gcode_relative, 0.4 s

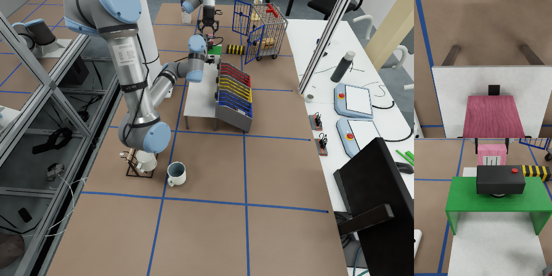R 337 -79 247, 1 64 -77, 100 -1 1, 81. L 347 234 222, -1 -47 -88, 100 -2 0, 72. Camera 436 -1135 1007, -4 57 -82, 100 7 0

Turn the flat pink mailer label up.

T1 G91 G1 X0.0 Y0.0 Z0.0 A0.0 B0.0 C0.0 S80.8
T2 G91 G1 X0.3 Y-0.3 Z27.6 A0.0 B0.0 C-6.8 S87.6
